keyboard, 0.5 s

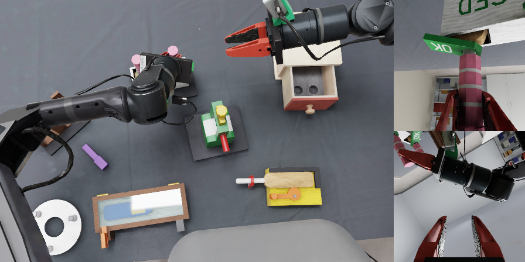R 68 575 286, -97 21 -10, -1 -48 -87, 34. L -54 726 340, 13 71 69, -99 1 17, 20. Camera 921, 0 98 22, 100 0 0

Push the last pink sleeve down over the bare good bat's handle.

L> f4 w1 x20
